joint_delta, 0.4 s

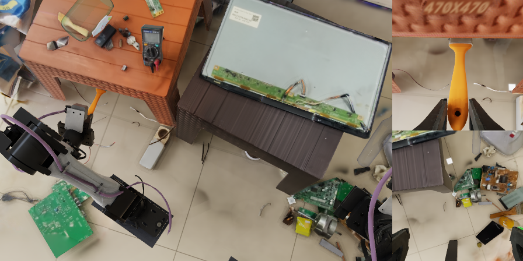R joints -13 74 90 -80 -6 -11, 271 -244 276, 45 0 -89, -1 -100 -1, 90. L joints 89 124 29 35 51 55, 136 494 -71, 79 30 -54, 35 -94 -2, 19. Camera 53 29 1021, 21 14 -97, 56 -83 0

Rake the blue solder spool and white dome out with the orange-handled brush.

L475438499448496467496
